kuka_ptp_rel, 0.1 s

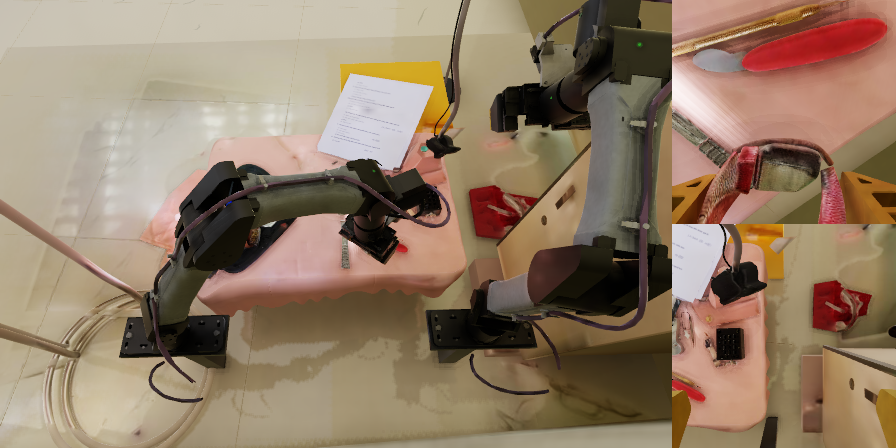R joints -12 78 99 -84 -5 -12, 276 -354 319, 46 0 -89, 1 -100 1, 93. L joints -67 126 101 -63 0 -28, 168 -90 61, 3 -5 -100, -64 -77 2, 56. Camera -187 -27 835, 47 1 -88, -2 -100 -2

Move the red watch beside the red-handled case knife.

L: PTP_REL {A1 -0.19, A2 0.38, A3 -0.93, A4 1.25, A5 -0.08, A6 -0.17}
L: GRIP(50.2)
